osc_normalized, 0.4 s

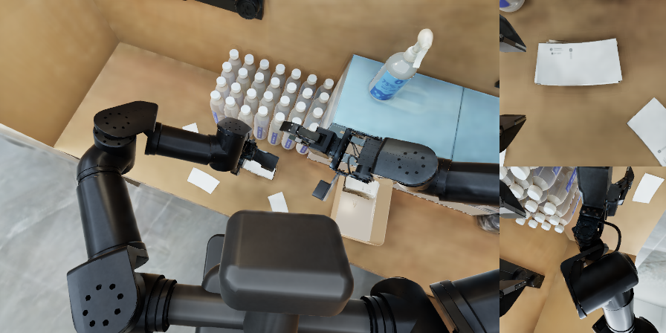R 390 -41 359, 44 84 -32, -13 41 90, 72. L 381 91 70, -1 0 -100, -93 36 1, 72. Camera 111 37 962, 28 2 -96, 8 -100 0

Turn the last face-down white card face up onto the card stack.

[0.000, 0.000, 0.000, 0.000, 0.000, 0.000, -0.37, -0.016, 0.046, 0.028, -0.006, 0.004, -0.014, -0.36]
